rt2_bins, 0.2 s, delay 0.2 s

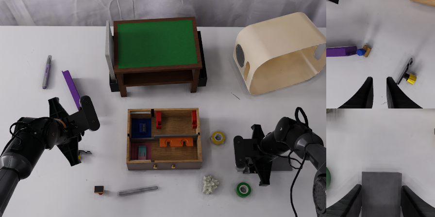R 309 -219 13, -1 27 -96, 100 3 0, 43. L 344 236 138, 41 -8 -91, -86 -36 -36, 14. Camera -9 8 972, 45 1 -89, 2 -100 0

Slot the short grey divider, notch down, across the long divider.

0 128 128 141 128 129 127 255 124 110 132 111 136 149 218
